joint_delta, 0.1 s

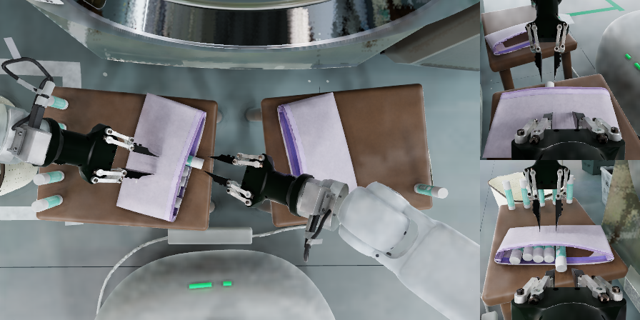R joints -12 38 -56 98 45 -8 -18, 421 8 268, 24 80 -55, 96 -29 0, 26. L joints 0 -39 53 -78 -30 -6 66, 424 113 287, -20 -68 -71, -96 29 0, 30. Camera 452 -2 956, -3 -6 -100, 0 -100 6

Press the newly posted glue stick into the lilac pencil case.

R499499499501498501498499 L500500500500500500500499
